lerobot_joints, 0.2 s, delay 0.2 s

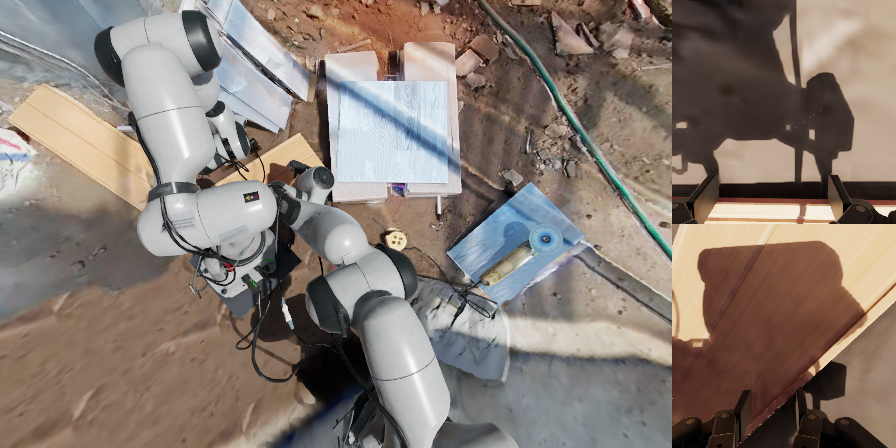R joints 66 81 9 -67 41 159 -4, 192 424 34, -23 39 -89, 48 -75 -46, 41. L joints 62 60 -1 -132 -8 189 -12, 184 650 6, -1 -3 -100, 99 -16 -1, 90. Camera 63 17 1199, 17 17 -97, 72 -69 0
{"right_j1.pos": 66.3, "right_j2.pos": 81.0, "right_j3.pos": 9.1, "right_j4.pos": -66.9, "right_j5.pos": 41.1, "right_j6.pos": 159.1, "right_j7.pos": -3.5, "right_grip.pos": 45, "left_j1.pos": 62.3, "left_j2.pos": 60.1, "left_j3.pos": -1.4, "left_j4.pos": -131.6, "left_j5.pos": -7.7, "left_j6.pos": 189.4, "left_j7.pos": -11.9, "left_grip.pos": 100}

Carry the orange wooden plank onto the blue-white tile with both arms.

{"right_j1.pos": 64.1, "right_j2.pos": 71.6, "right_j3.pos": 12.5, "right_j4.pos": -74.1, "right_j5.pos": 42.6, "right_j6.pos": 158.8, "right_j7.pos": -7.6, "right_grip.pos": 45, "left_j1.pos": 63.8, "left_j2.pos": 49.7, "left_j3.pos": -3.6, "left_j4.pos": -141.9, "left_j5.pos": -8.2, "left_j6.pos": 184.9, "left_j7.pos": -13.8, "left_grip.pos": 100}
